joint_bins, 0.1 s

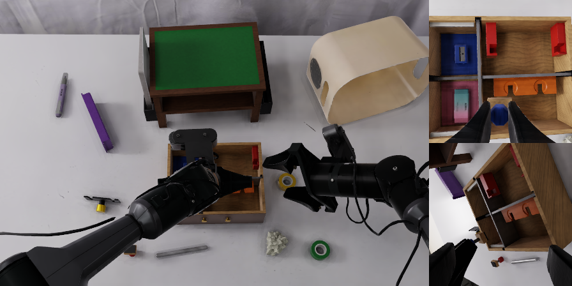R joints -2 94 -52 67 51 -8, 331 -112 157, 27 73 -62, -39 -51 -77, 79. L joints -49 102 -77 19 48 -59, 330 24 140, 42 -8 -90, 1 -100 9, 14. Camera -9 8 972, 45 1 -89, 2 -100 0

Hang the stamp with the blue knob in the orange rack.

128 128 128 128 128 128 204 126 132 127 129 128 125 0
